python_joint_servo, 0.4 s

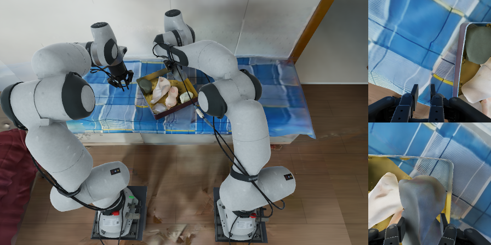R joints 17 47 11 -67 -9 112 -4, 694 21 288, 0 -1 -100, 51 -86 1, 53. L joints 23 14 -22 -116 1 121 -27, 546 288 308, -14 -8 -99, 47 -88 0, 22. Camera -163 -43 1238, 48 1 -88, 2 -100 -1
right.servo_j([0.289, 0.815, 0.196, -1.167, -0.160, 1.958, -0.068])
right.gripper.move(0.053)
left.servo_j([0.406, 0.240, -0.376, -2.032, 0.013, 2.106, -0.475])
left.gripper.move(0.022)

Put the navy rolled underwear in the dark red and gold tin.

right.servo_j([0.285, 0.856, 0.196, -1.185, -0.161, 2.017, -0.097])
right.gripper.move(0.012)
left.servo_j([0.406, 0.240, -0.376, -2.033, 0.013, 2.107, -0.475])
